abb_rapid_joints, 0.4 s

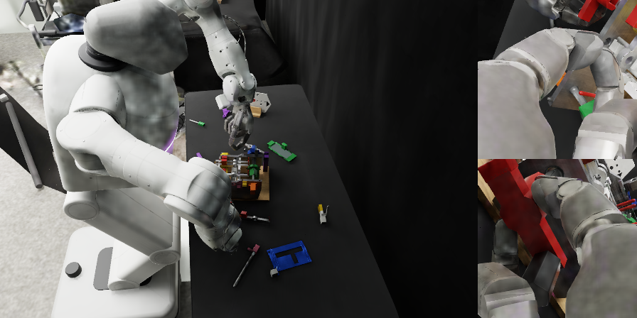R joints 109 -36 -79 99 11 6 17, 282 -107 77, -32 93 -18, -28 8 96, 22, tips -44 -80 196, -43 -111 197, -24 -78 97, -5 -82 91, 16 -87 80. L joints 116 -29 -56 96 15 15 -14, 338 51 188, -58 -74 -34, 29 21 -94, 0, tips -38 91 188, -39 95 188, -25 77 99, -5 79 94, 14 83 85. Camera 259 -829 1058, 8 68 -73, 99 -12 0
T_ROB_R: MoveAbsJ [109.3,-36.5,-78.8,98.9,10.9,6.5,16.8], vmax, fine, tool0;
T_ROB_R: g_MoveTo 21.9;
T_ROB_R: Set_thumb [-44.2,-79.9,195.9];
T_ROB_R: Set_index [-43.0,-110.6,197.2];
T_ROB_R: Set_middle [-24.3,-77.8,96.6];
T_ROB_R: Set_ring [-4.5,-81.7,91.4];
T_ROB_R: Set_little [16.2,-87.3,80.5];
T_ROB_L: MoveAbsJ [115.7,-29.3,-56.1,95.6,14.8,15.4,-14.2], vmax, fine, tool0;
T_ROB_L: g_MoveTo 0.0;
T_ROB_L: Set_thumb [-37.8,90.6,188.3];
T_ROB_L: Set_index [-39.2,95.1,188.1];
T_ROB_L: Set_middle [-25.3,76.8,99.3];
T_ROB_L: Set_ring [-5.3,79.2,94.0];
T_ROB_L: Set_little [13.7,82.8,84.6];

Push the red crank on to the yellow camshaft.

T_ROB_R: g_MoveTo 0.0;
T_ROB_L: MoveAbsJ [114.4,-33.0,-57.2,95.5,18.3,15.4,-14.1], vmax, fine, tool0;
T_ROB_L: Set_thumb [-37.8,90.5,188.4];
